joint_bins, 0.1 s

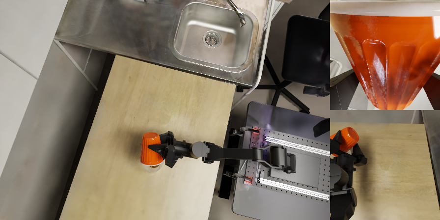R joints 8 123 88 41 5 -120, 634 69 212, 99 4 11, -11 48 87, 77. Camera 560 159 1186, 5 -23 -97, -97 -23 0

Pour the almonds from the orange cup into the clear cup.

126 126 132 120 126 143 223
